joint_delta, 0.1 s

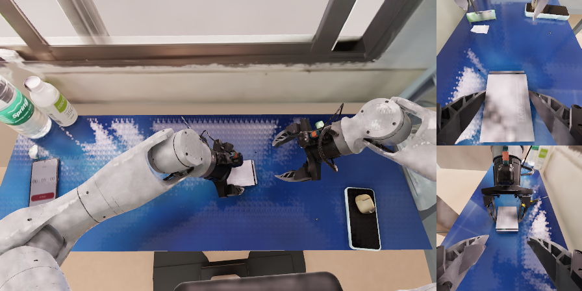R joints -10 -14 -15 -110 44 5 48, 327 -144 101, -1 71 -70, 100 1 0, 78. L joints 51 -51 -23 -107 -15 45 -43, 319 -45 21, 1 -58 -82, -100 -2 0, 75. Camera 99 26 794, 37 -2 -93, -6 -100 0

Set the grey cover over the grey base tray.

R500500500500500500500501 L501500500499500500500485
